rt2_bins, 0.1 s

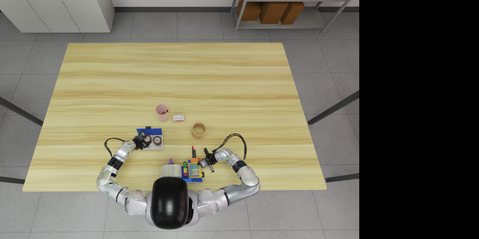R 195 -133 101, -12 63 -76, -87 -45 -23, 0. L 335 164 75, 50 -41 -77, 63 77 0, 52. Camera 14 -26 1101, 40 0 -92, 0 -100 0

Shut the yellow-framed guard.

0 128 128 126 129 129 126 255 128 128 128 128 128 128 119
